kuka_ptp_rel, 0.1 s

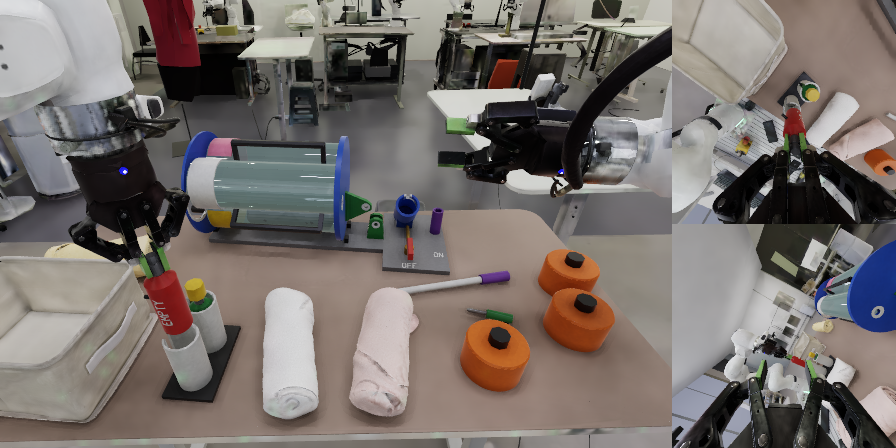R joints 45 -43 -40 -151 77 123 -53, 406 -192 359, 19 98 0, 44 -8 -90, 65. L joints -15 -42 -16 -141 -11 101 -67, 280 204 252, 1 -1 -100, 68 -73 1, 17. Camera -94 -39 568, 82 1 -57, 0 -100 -2

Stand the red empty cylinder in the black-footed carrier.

R: GRIP(64.9)
L: PTP_REL {A1 0.05, A2 0.20, A3 -0.06, A4 -0.33, A5 0.00, A6 0.26, A7 -0.12}
L: GRIP(0.0)
